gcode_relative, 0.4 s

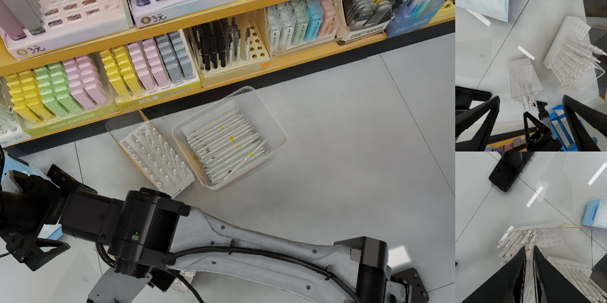R 189 116 179, -17 24 -96, 78 63 2, 14. L 299 212 201, -6 -40 -91, 68 -69 26, 98. Camera 150 -3 792, 30 -10 -95, -30 -95 0

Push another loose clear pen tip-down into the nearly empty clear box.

T1 G91 G1 X0.1 Y1.2 Z-0.5 A-0.1 B0.1 C0.6 S17.2
T2 G91 G1 X0.0 Y0.0 Z0.0 A0.0 B0.0 C0.0 S98.0
